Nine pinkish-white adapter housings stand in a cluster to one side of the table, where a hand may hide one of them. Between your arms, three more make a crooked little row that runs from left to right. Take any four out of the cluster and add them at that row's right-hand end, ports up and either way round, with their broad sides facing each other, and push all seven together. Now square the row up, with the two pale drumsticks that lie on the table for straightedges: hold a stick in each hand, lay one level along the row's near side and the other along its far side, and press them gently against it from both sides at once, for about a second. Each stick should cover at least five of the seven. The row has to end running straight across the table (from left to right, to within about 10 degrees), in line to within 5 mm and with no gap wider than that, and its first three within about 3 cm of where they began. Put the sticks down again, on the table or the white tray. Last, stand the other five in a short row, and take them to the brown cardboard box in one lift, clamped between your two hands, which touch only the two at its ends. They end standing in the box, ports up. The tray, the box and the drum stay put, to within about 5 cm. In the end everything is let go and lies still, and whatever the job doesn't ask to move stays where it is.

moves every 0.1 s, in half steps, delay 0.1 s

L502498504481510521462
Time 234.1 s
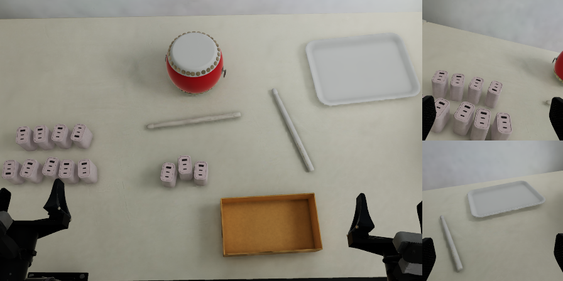C568 R580661289510526596599507488100 L421665297495528596598482511100

L505496510462518540462
L507496518449528555475
L507498522445534559494
L510508525445540559500
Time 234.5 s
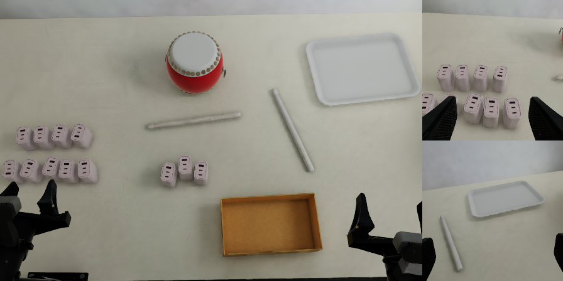C568 R580661289510526596599507488100 L421666299497546589600503502062

L510512527445544555500
L512518531445552551500
L516522533445554545500
L520528537446558539500
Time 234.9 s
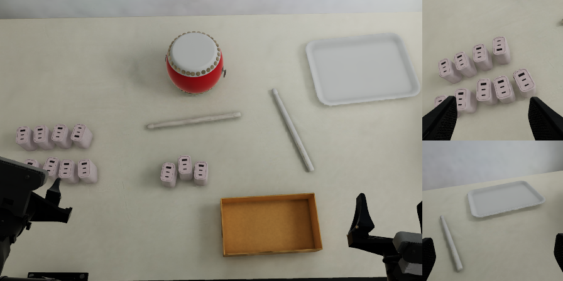C568 R580661289510526596599507488100 L422668303497571570591531472062

L520532537446558537500
L520538537446562533500
L524544535446564531500
L526552533447568525500
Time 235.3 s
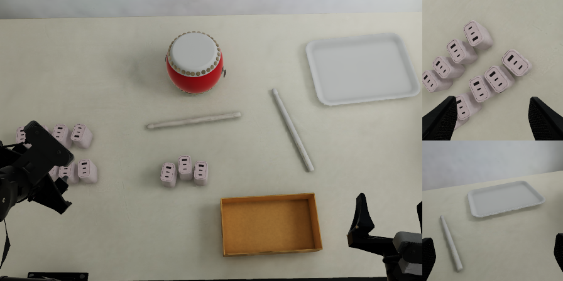C568 R580661289510526596599507488100 L425673309499589545568534435062

L526556533447568521500
L526564529447570515500
L528568526447570511500
L523574517458556506500
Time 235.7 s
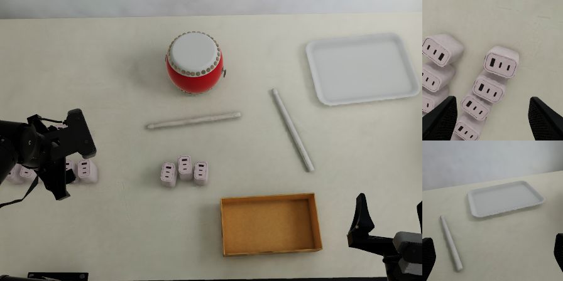C568 R580661289510526596599507488100 L428683315499599517535516408062

L519578509470540504500
L514554501484520501500
L510526503494508498500
L508508506
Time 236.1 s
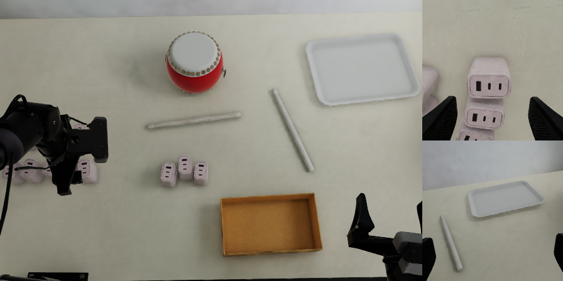C568 R580661289510526596599507488100 L430694315498600500514500401062

L506504506
L506504506
L506504504
L506502504
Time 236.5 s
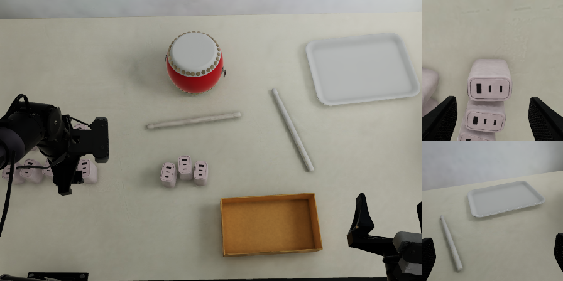C568 R580661289510526596599507488100 L430694316498600499513500401062

L504500504
hold
hold
hold
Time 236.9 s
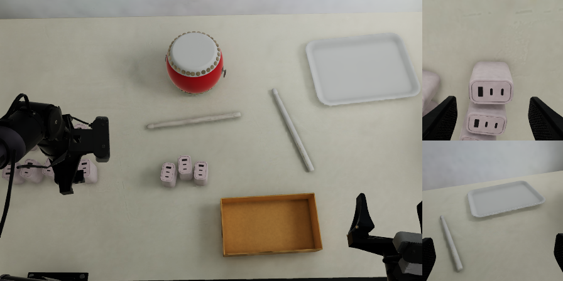C568 R580661289510526596599507488100 L430695316499600500513500401062

hold
L502526502
L504552502
L504560500
L502556494
L500538492
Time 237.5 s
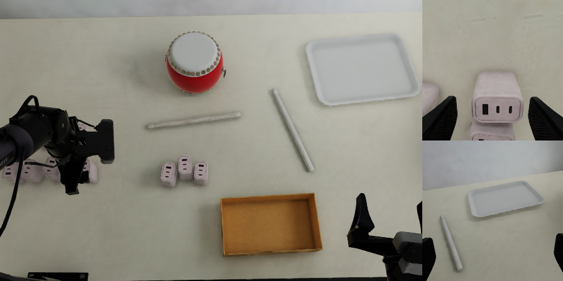C568 R580661289510526596599507488100 L431701318499600501512501401062

L498526492
L497514490498500500470
L497508488496500500470
L497504488496498500483
